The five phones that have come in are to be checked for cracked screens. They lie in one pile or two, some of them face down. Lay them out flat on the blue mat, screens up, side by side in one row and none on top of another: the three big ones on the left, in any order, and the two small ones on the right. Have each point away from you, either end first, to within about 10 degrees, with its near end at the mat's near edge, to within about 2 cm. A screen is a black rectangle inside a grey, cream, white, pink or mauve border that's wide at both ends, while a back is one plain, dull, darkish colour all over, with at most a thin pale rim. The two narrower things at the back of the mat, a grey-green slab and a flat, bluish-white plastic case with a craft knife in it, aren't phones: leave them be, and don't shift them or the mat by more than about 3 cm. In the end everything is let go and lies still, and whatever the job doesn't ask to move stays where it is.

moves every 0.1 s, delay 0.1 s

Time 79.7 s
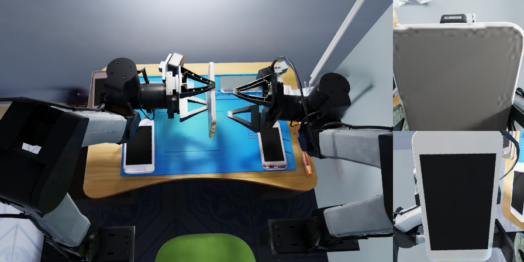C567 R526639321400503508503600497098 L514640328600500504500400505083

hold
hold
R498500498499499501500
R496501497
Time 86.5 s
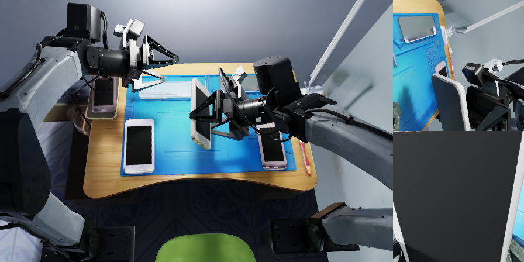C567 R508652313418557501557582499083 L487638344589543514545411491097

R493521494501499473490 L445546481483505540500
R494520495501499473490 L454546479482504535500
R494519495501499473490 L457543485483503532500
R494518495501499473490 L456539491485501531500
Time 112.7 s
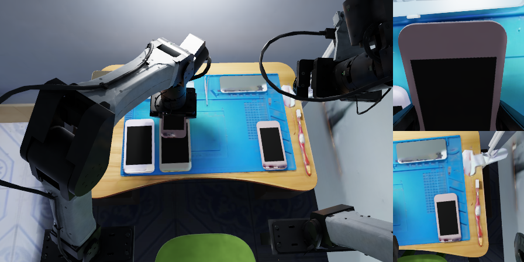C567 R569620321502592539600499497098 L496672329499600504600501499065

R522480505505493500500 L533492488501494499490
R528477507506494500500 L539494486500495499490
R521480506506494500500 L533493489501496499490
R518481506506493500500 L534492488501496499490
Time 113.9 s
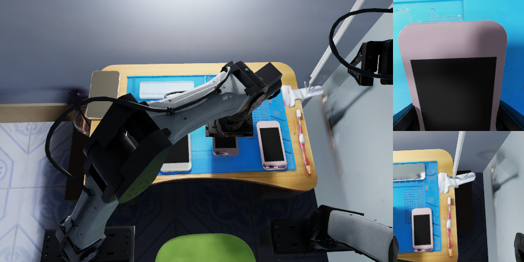C567 R587608323501587549600499501098 L530674317500600505600500501065

R498499505 L521497488499495500490
R498498505 L522498490500495500490
R498498505 L520499492500496500490
R499498505 L518498491500497500490
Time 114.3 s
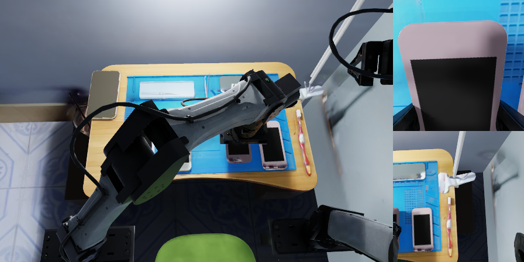C567 R587608323501587549600499501098 L536676314499600504600501503065

R499498505 L513495492
R499498505 L507496495
R499498505 L503498497500497499490
R499498505 L502501498
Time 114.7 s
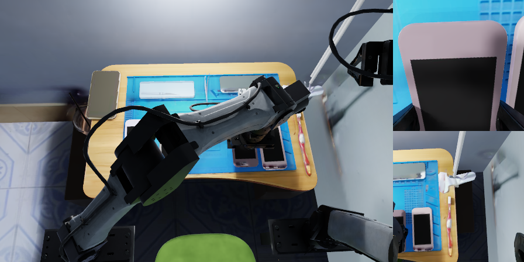C567 R587608323501587549600499501098 L539677312499600504600501503065

R498499505 L503504498
R498499503 L502506498
R498499502 L503506498
R498499502 L502504498
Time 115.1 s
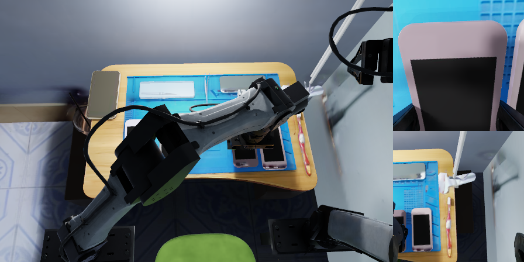C567 R587608324500587549600498502098 L539678312499600504600500504065

R498499502 L502502498
R498499502 L502500497
R498499502 L502499497
R498499502 L502498497
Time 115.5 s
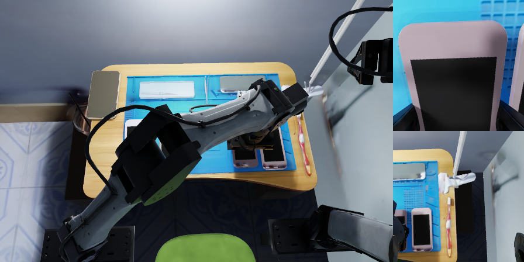C567 R587608324500587549600498502098 L539679312500600504600500504065

R499499502 L501499497
R499499501 L501498497
L501499497
L501499497
L501498497
L501498497
L501498497
L501498497
L501498497
L501498497
L501499497
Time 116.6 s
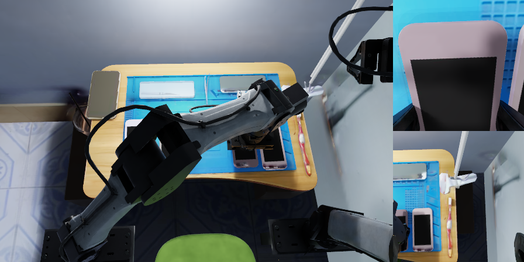C567 R587608324500587549600499503098 L539679312500600504600500505065

L501499497
L500498498
hold
hold
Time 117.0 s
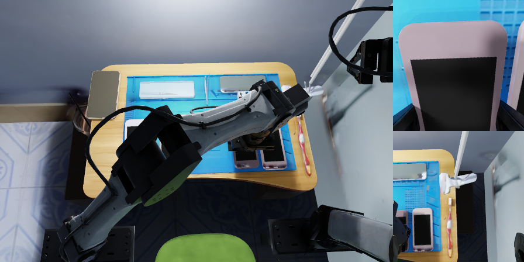C567 R587608325500587549600499503098 L540679312500600504600500506065

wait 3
L499501500
L498504500
L498504500
L498506501
L501506502
L502507503
L503507503
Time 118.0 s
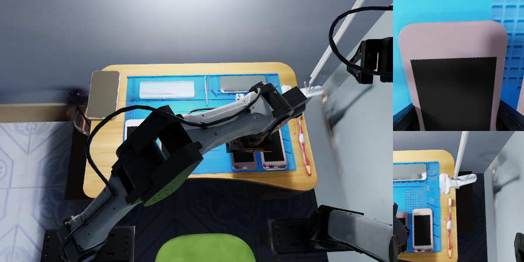C567 R587608325500587549600499503098 L538681311498600503600502506065

L500500500500500500490
L500500500
hold
hold
L501500501500500500514
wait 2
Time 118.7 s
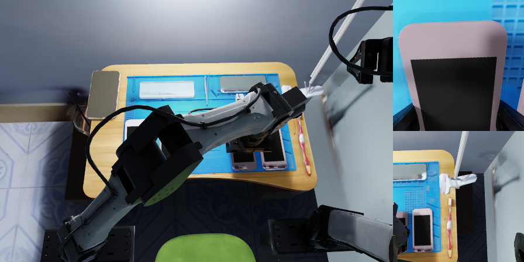C567 R587608325500587549600499503098 L538681311497600503600503506071

L505501501500500498491
L506501502501500497491
L505501502501500497494
L503501501
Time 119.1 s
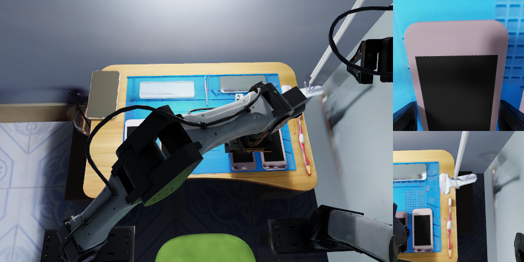C567 R587608325500587549600499503098 L538681311498600503600502506069

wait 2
L500496500
L500491500
L492476504
L483460507
